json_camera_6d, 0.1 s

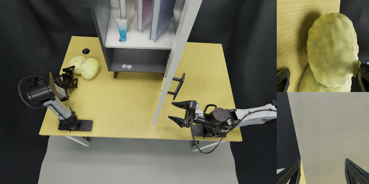R 157 85 744, -96 -26 12, 29 -86 42, 66. L -432 -123 1103, 17 -66 74, 4 -74 -67, 98. Camera 997, 1 -43 -90
{"right": {"position": [0.157, 0.085, 0.744], "rotation": [0.011, -0.436, -0.900, 0.289, -0.860, 0.420], "gripper": 0.066}, "left": {"position": [-0.432, -0.123, 1.103], "rotation": [-0.985, -0.144, 0.098, 0.041, -0.741, -0.670], "gripper": 0.098}}

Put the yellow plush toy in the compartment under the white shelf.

{"right": {"position": [0.157, 0.085, 0.743], "rotation": [0.011, -0.437, -0.900, 0.289, -0.860, 0.421], "gripper": 0.066}, "left": {"position": [-0.427, -0.146, 1.106], "rotation": [-0.983, -0.163, 0.081, 0.056, -0.697, -0.715], "gripper": 0.098}}
